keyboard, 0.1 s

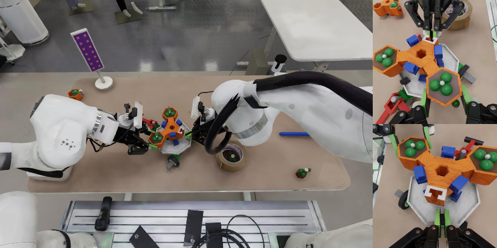R -2 637 378, -71 70 7, 10 0 100, 9. L -128 604 339, 70 71 12, 17 0 -99, 53. Camera 721, -2 83 56, 100 2 0

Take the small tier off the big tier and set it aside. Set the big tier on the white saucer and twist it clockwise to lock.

R> x9 L> x40
